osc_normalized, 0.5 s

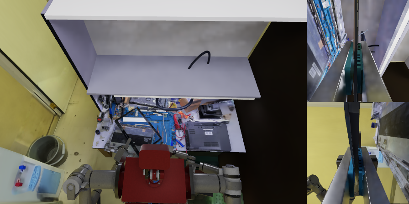R 260 40 130, 25 97 1, 2 0 -100, 4. L 295 187 130, 93 -37 2, -2 0 100, 4. Camera -91 -9 1328, 51 3 -86, 3 -100 -1

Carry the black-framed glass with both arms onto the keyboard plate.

[0.105, 0.016, -0.006, 0.003, 0.007, -0.114, 1.00, 0.175, -0.005, -0.006, 0.003, 0.019, -0.028, 1.00]
